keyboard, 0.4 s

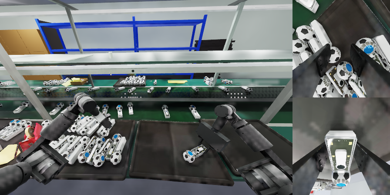R 353 604 372, -27 96 -12, 42 1 -91, 42. L -286 512 502, 13 94 32, 76 12 -64, 36. Base. Camera 637, -1 49 87, 100 2 0

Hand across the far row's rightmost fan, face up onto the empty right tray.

R> f3 x42 L> a37 f13 w36 k3 q26 l5 x1
